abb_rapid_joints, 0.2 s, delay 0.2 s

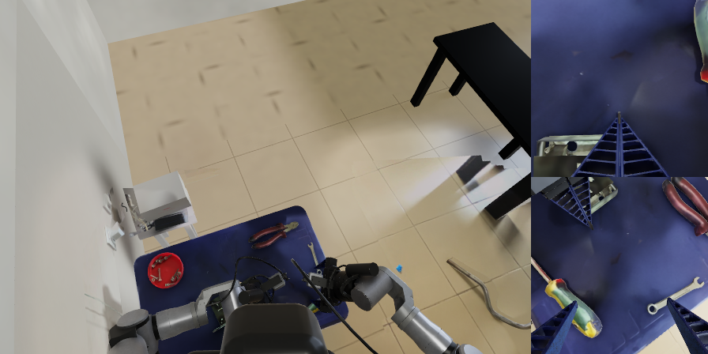R joints -11 -60 26 -117 -66 56 -136, 312 -183 87, 22 51 -83, 97 -21 13, 103. L joints -36 30 -64 -103 28 58 75, 294 -38 16, 25 -44 -86, -88 -48 0, 3. Camera 50 -15 1295, 49 -1 -87, -3 -100 0
T_ROB_R: MoveAbsJ [-10.7,-60.0,26.3,-116.8,-65.9,55.8,-135.8], vmax, fine, tool0;
T_ROB_R: g_MoveTo 103.4;
T_ROB_L: MoveAbsJ [-36.5,30.1,-64.3,-102.6,27.9,58.4,75.2], vmax, fine, tool0;
T_ROB_L: g_MoveTo 3.1;

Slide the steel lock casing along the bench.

T_ROB_R: MoveAbsJ [-11.8,-60.4,27.4,-116.6,-66.5,57.2,-137.8], vmax, fine, tool0;
T_ROB_L: MoveAbsJ [-36.0,30.5,-64.3,-103.4,29.9,58.3,79.5], vmax, fine, tool0;
T_ROB_L: g_MoveTo 0.0;
